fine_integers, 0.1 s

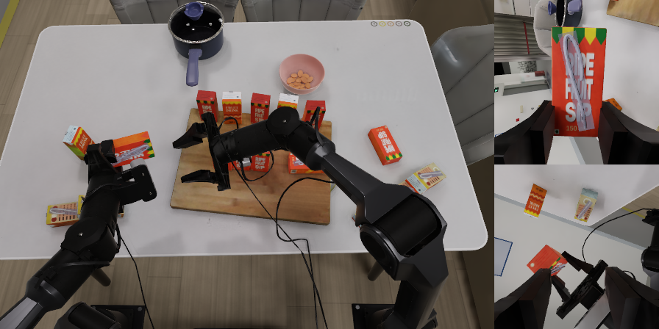R 303 126 223, -9 90 -42, -93 -22 -29, 54. L 309 270 231, 88 17 -44, -44 -6 -90, 41. Camera -9 -1 863, 43 0 -90, -1 -100 0
30257,12568,22279,-17689,11437,8419,5385,30907,27049,23091,-16288,13841,-8351,4093

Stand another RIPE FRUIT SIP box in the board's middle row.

28533,14613,21924,-15142,14859,12436,5354,27804,25069,23653,-11230,15920,-8053,3518
